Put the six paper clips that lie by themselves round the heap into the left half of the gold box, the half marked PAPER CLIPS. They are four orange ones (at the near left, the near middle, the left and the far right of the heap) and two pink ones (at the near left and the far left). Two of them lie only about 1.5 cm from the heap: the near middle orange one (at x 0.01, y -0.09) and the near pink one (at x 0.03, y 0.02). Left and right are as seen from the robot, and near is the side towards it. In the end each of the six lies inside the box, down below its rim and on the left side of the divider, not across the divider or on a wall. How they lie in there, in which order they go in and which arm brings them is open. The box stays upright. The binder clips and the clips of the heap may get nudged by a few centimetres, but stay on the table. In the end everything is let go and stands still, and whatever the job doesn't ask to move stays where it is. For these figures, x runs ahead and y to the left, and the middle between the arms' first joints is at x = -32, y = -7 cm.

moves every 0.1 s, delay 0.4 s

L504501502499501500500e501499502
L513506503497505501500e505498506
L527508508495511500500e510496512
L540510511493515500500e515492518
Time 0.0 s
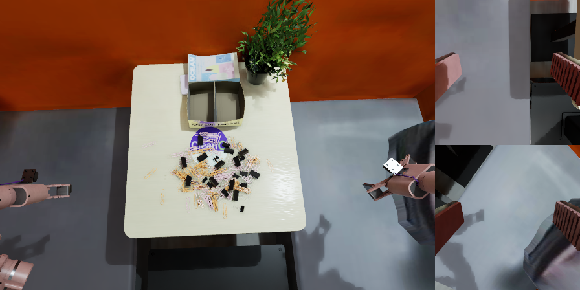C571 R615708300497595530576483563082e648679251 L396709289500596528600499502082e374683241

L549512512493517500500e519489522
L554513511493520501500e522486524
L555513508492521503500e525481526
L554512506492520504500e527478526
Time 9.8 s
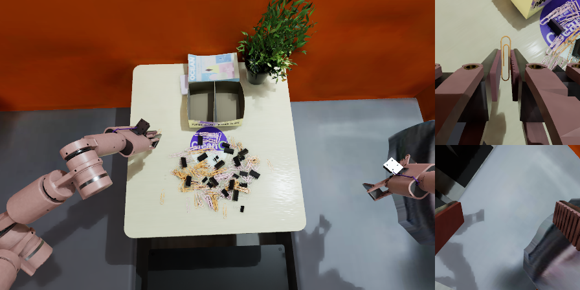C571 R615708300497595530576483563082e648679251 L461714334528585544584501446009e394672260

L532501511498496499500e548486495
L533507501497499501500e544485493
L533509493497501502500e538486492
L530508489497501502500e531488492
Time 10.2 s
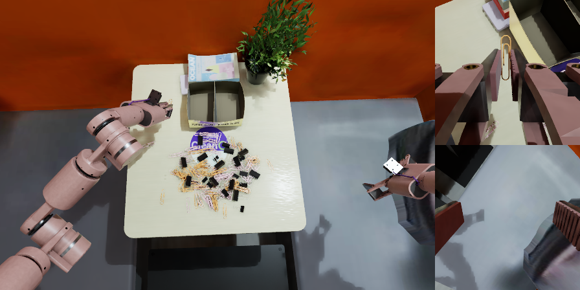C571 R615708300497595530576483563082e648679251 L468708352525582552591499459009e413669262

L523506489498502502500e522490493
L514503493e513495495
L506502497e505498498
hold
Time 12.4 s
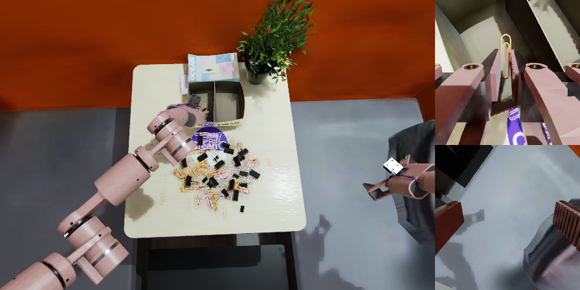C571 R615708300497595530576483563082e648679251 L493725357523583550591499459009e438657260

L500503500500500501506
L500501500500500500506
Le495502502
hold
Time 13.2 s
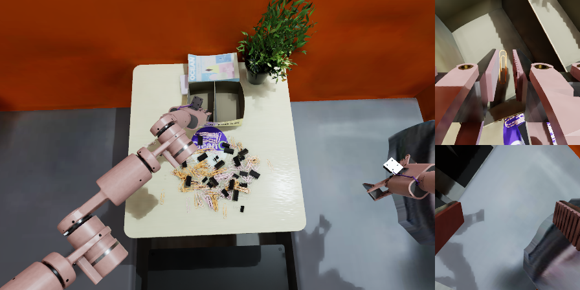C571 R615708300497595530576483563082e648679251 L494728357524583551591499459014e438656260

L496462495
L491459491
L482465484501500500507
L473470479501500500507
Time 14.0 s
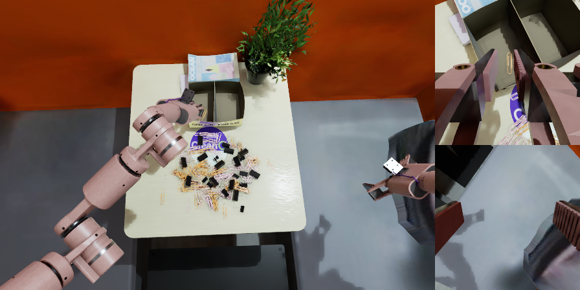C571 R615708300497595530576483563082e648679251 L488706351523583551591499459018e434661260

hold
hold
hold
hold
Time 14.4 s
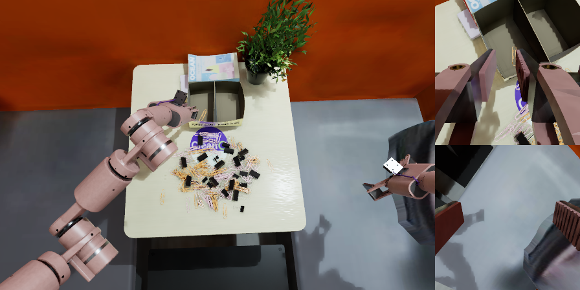C571 R615708300497595530576483563082e648679251 L485705349523583551591500460020e430664260

hold
L500502499499502501500e499499501
L498508496498506504500e497497503
L495515493497510508500e494495506
L492521490496515511500e492491509
L486525488495518513500e490489510
L478527486493519515500e489486512
L472527485491520515500e489483512
L467525486491520513500e488483512
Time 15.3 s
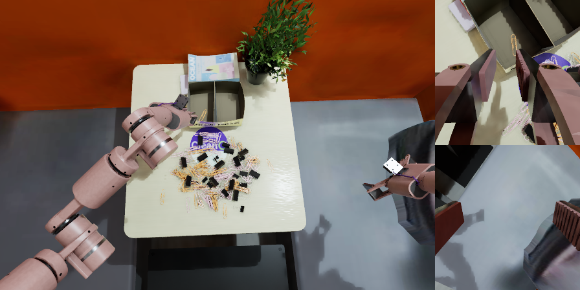C571 R615708300497595530576483563082e648679251 L484710346522587544585505448020e428662262

L463521486490518512500e486483511
L460518486490516511500e488482510
L461513489491514508500e487484509
L464510490491511506500e489485507
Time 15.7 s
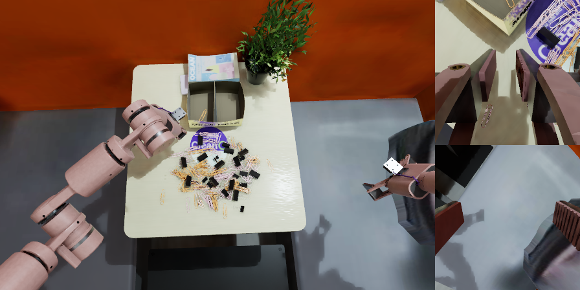C571 R615708300497595530576483563082e648679251 L474722339514595527562513423020e423656267

L470505492493508504500e492487506
L478502495495506503500e493491504
L486502498497503502500e497495502
L496500499e497499501
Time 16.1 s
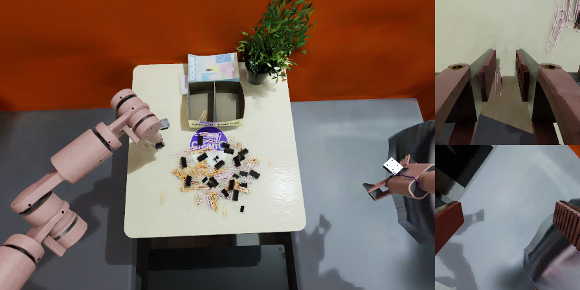C571 R615708300497595530576483563082e648679251 L458730332505599510540507408020e418649271

hold
hold
hold
hold
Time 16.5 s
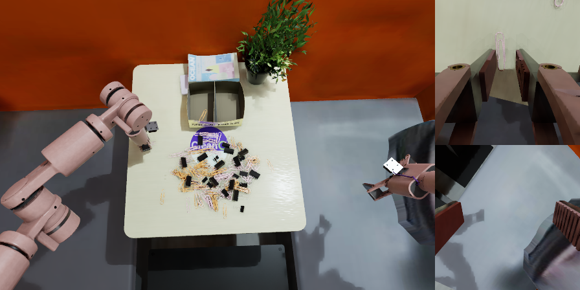C571 R615708300497595530576483563082e648679251 L450732330502600503532502405020e416645272

L499501506501499499500
L498503512502498499500
L497503513502498500500
L499501507
L500502506502498499500
L499505508503497498500
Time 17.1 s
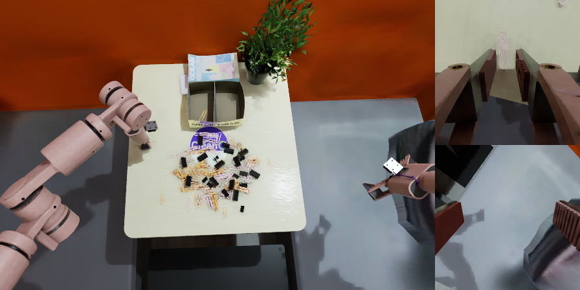C571 R615708300497595530576483563082e648679251 L449732331502600503533503406020e416644272

L498508505
L499509502e508500498
L500505501
L501503500
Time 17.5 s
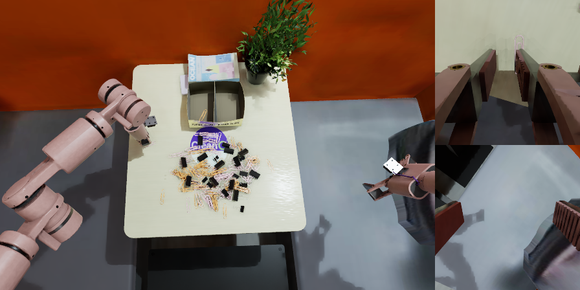C571 R615708300497595530576483563082e648679251 L449733335503600507536506407020e418643272

L500502499
L499500498
L496501495
L494501493
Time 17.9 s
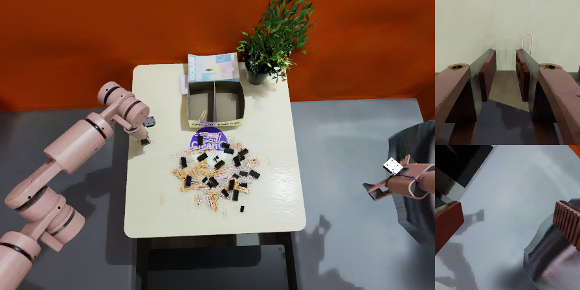C571 R615708300497595530576483563082e648679251 L448736337503600508537506407021e418644272

L495501495
L496501496
L495501494
L494501493
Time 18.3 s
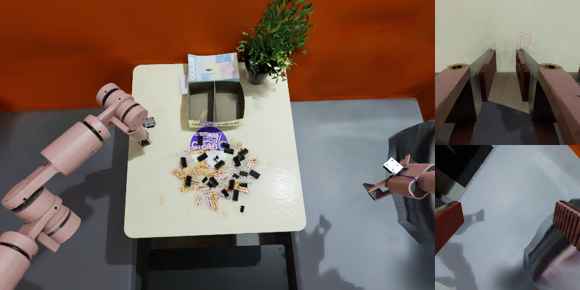C571 R615708300497595530576483563082e648679251 L448736335504600508537506407021e415647272

L496501496
L498498499
L500495500
L507491492496499502500e517492501
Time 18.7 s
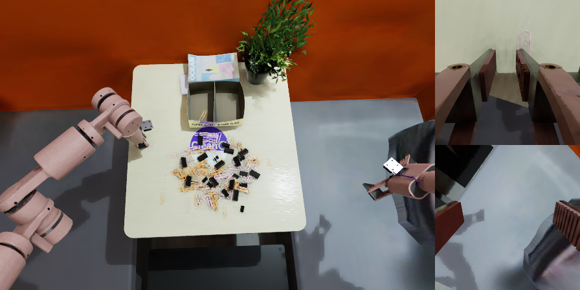C571 R615708300497595530576483563082e648679251 L446736333504600508537506407021e410651271

L512487483492499503500e532481501
L511490489495500501500
L504496499
L501500500
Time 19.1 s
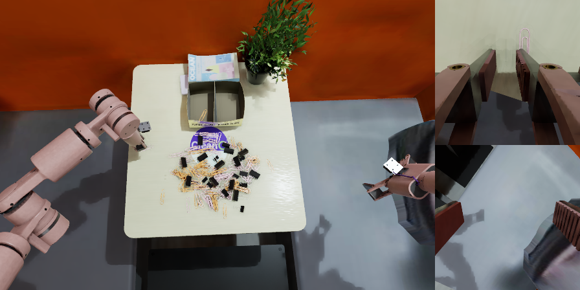C571 R615708300497595530576483563082e648679251 L445735331503600506538505408021e409651271

hold
hold
hold
hold
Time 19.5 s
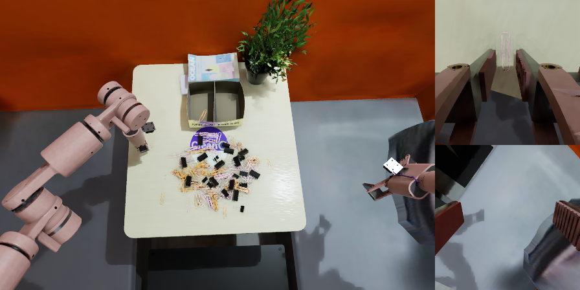C571 R615708300497595530576483563082e648679251 L448732328500600501538501408021e416647272

L501502500
L502503501
L503503501
L503503501500499500500
L502503501
L502502500
L501502500
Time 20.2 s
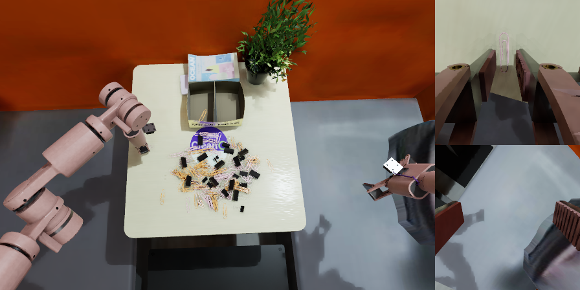C571 R615708300497595530576483563082e648679251 L448733328500600500538500408021e417646271

L500503500
L500502500
L501502500
L501503500
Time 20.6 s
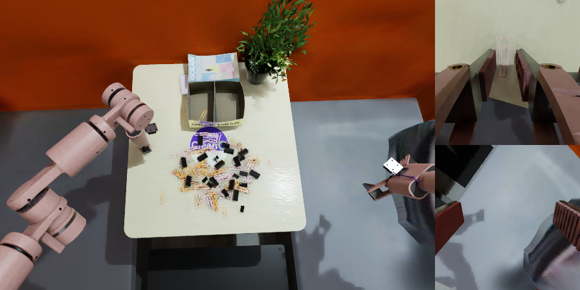C571 R615708300497595530576483563082e648679251 L449734328501600500539500408021e418646271

L500502500
L500502500
L500503500500499500500
L500502500
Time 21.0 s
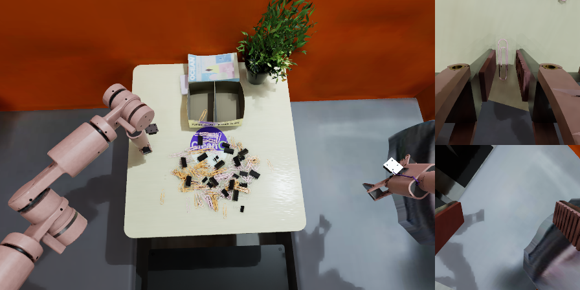C571 R615708300497595530576483563082e648679251 L450735328501600500539500408021e419646271

L500502500
L501502500
L501502500
hold
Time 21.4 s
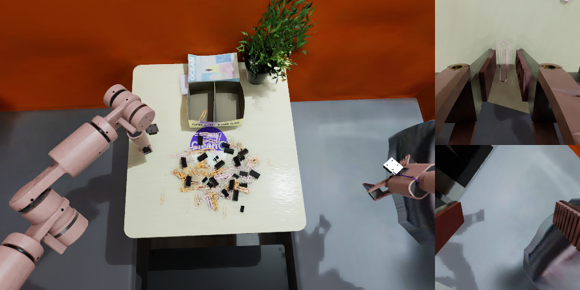C571 R615708300497595530576483563082e648679251 L450736328501600500539500408021e420646271

hold
hold
hold
hold
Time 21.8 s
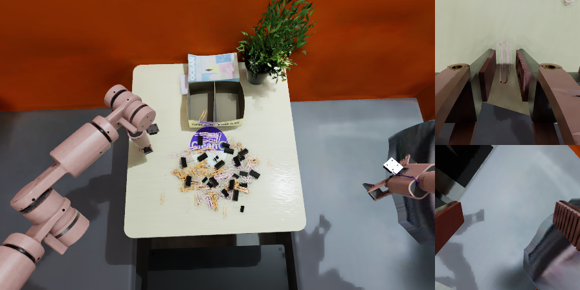C571 R615708300497595530576483563082e648679251 L450736329501600500540500408021e420645271

hold
hold
L500500500500500500493
L500500500500500500493
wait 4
L500500500500500500494
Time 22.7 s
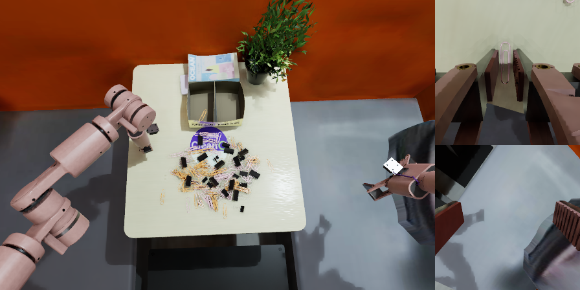C571 R615708300497595530576483563082e648679251 L450736329501600501540500408015e420645271

L500500500500500500494
hold
hold
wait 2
L500499500502500494500
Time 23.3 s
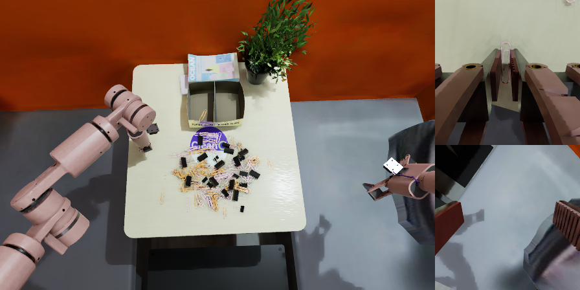C571 R615708300497595530576483563082e648679251 L450736329501600501540501408009e420645271

L499499500504500489500
L494502499505499488500
L496501498505499488500
L496501498504500488500
L497501499504500488500
L496500499504500488500
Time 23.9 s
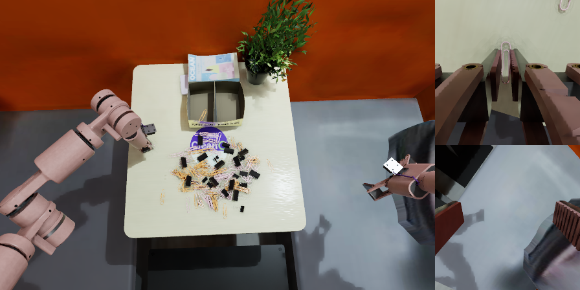C571 R615708300497595530576483563082e648679251 L451736329512599506539501408009e407655269

L496500498504500488500
L497497499503499493500
L498493499
L501483501
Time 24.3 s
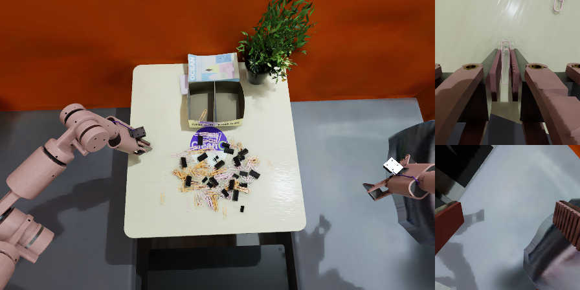C571 R615708300497595530576483563082e648679251 L450735329530594513540500408009e392665264

L503476503
L507473506
L510472508
L507483505
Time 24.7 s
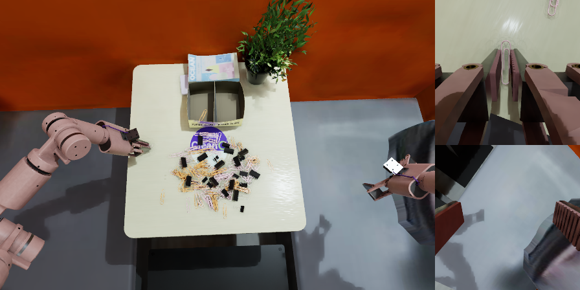C571 R615708300497595530576483563082e648679251 L450733328538591517540500408009e386669260

L502495502
hold
hold
hold
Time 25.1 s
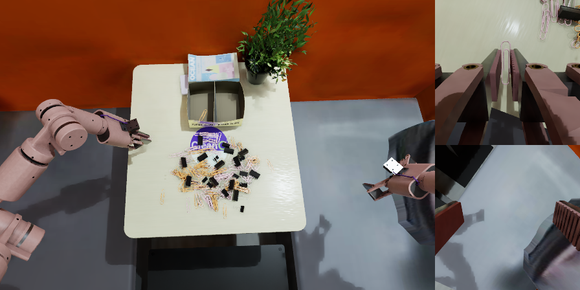C571 R615708300497595530576483563082e648679251 L452722331538591517540501408009e388664263

L501499503e503499501
L505496512501496499500e509499502
L510491524503491498500e516501502
L514488532505487497500e524502502
L517485536505485496500e530502501
L519485536504483495500e536500501
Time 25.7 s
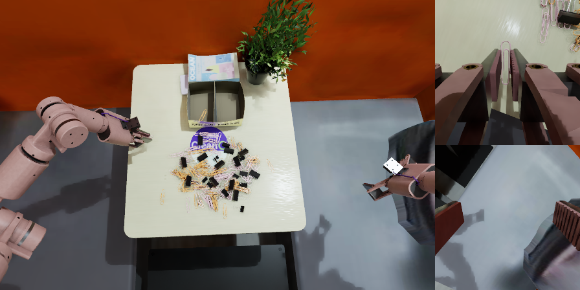C571 R615708300497595530576483563082e648679251 L453721331538591517540500408009e388663264

L522485534504482495500e540498499
L524487529503482495500e543496497
L527489523502482495500e546494495
L530493515501484496500e547492492
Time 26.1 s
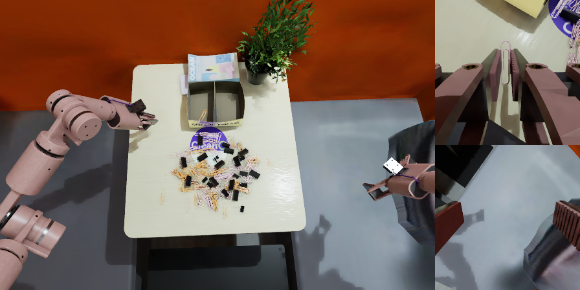C571 R615708300497595530576483563082e648679251 L458716347537587532560504420009e401664265

L533496506500487497500e545490490
L535498499499489497500e543489488
L536500493499491498500e540488486
L536501488499493499500e536489485
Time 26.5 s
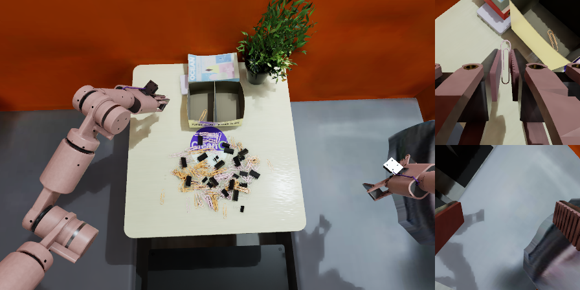C571 R615708300497595530576483563082e648679251 L467711359531583546580503441009e419662264

L534501486500496500500e530490485
L529500487500498500500e524491487
L522500489500498500500e517492491
L514500493e509496495
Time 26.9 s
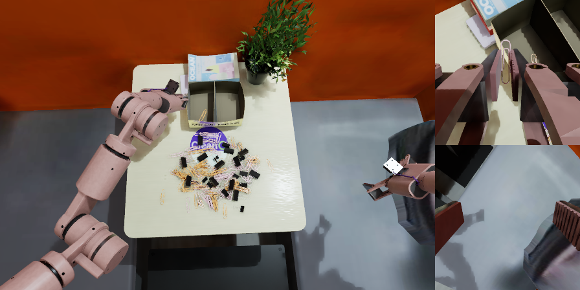C571 R615708300497595530576483563082e648679251 L481711359525583550590500455009e437658259

L506500497e503498499
hold
hold
hold
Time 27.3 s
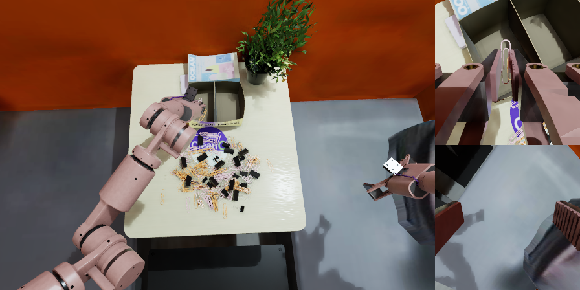C571 R615708300497595530576483563082e648679251 L492711355523583551591500459009e447655254

hold
L500506501
L501512503
L501512503
L501512502
L501513502e490503507
L500513502e489503508
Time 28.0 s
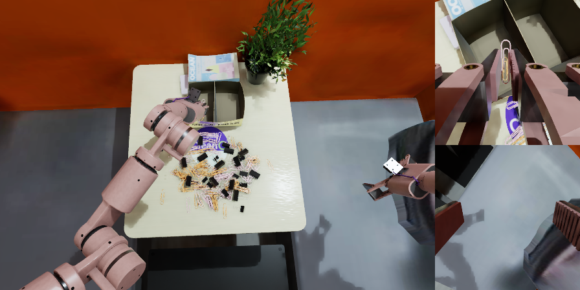C571 R615708300497595530576483563082e648679251 L493713355523583551591500459009e447655254

L498514502
L500513501
L500513501
L500513501
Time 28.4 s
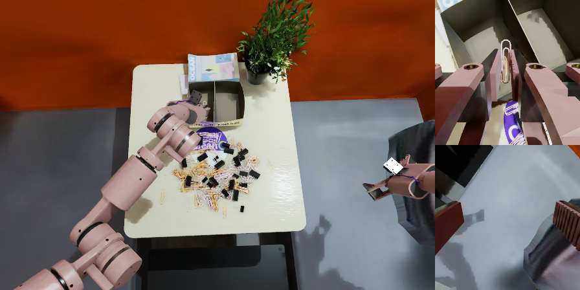C571 R615708300497595530576483563082e648679251 L494718356523583551591499459009e445655256

L500514500
L500510500e493501505
L499506500e493500506
L498506501
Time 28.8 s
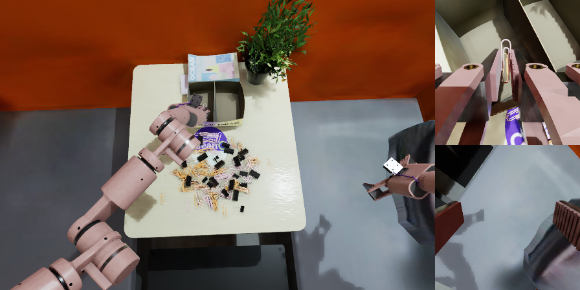C571 R615708300497595530576483563082e648679251 L494723357523583551591500459009e443655257

L500503500499500500506
L499501500499500500506
hold
hold
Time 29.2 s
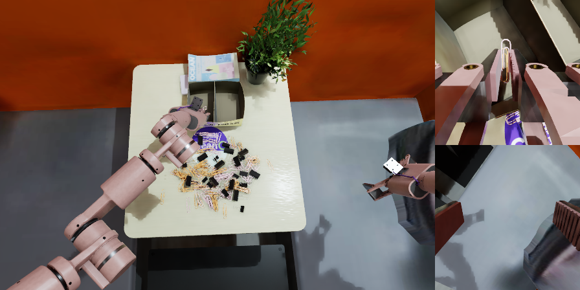C571 R615708300497595530576483563082e648679251 L494727357523583551591500459009e442656258

hold
hold
L500490499
L499479498
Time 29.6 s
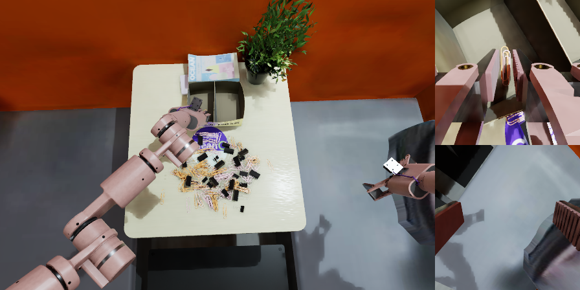C571 R615708300497595530576483563082e648679251 L494728357523583550591499459014e442655258

L499475496
L498474494
L496477490501500500507e491514499
L495480488501500500507e489517499
L496492493
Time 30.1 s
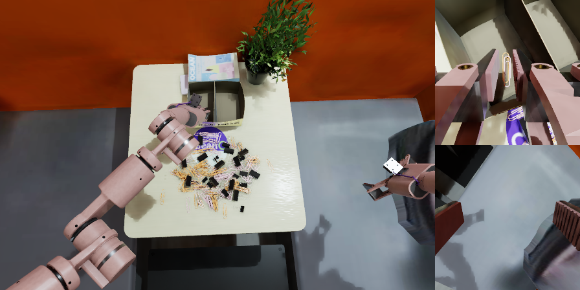C571 R615708300497595530576483563082e648679251 L493722357523583551591499459014e441656258

hold
hold
hold
hold
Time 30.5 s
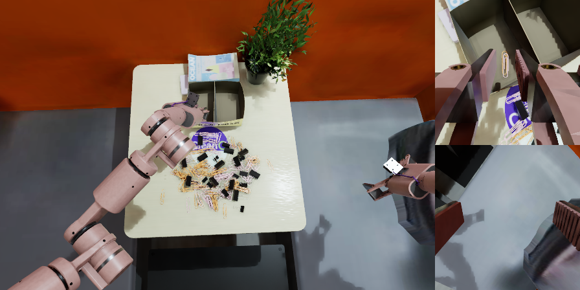C571 R615708300497595530576483563082e648679251 L492713352523583551591499459020e439661257

L498501498499499499500e498500501
L496501494497496498500e494502502
L493502488494494497500e490503504
L490504481491492496500e486506505
L488508473489490496500e482508506
L487511465488490497500e478510506
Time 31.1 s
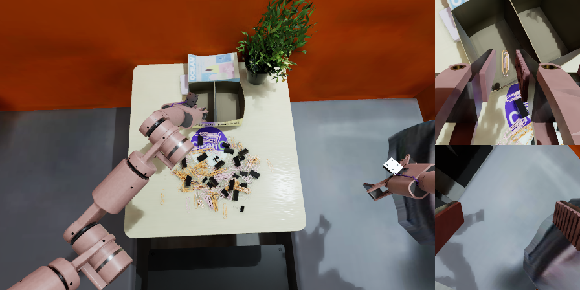C571 R615708300497595530576483563082e648679251 L492713352524583551591499460020e439662257

L484514455486490498500e476511505
L481518447485491501500e475511504
L477521441484493504500e475509504
L472521438484494507500e476509503
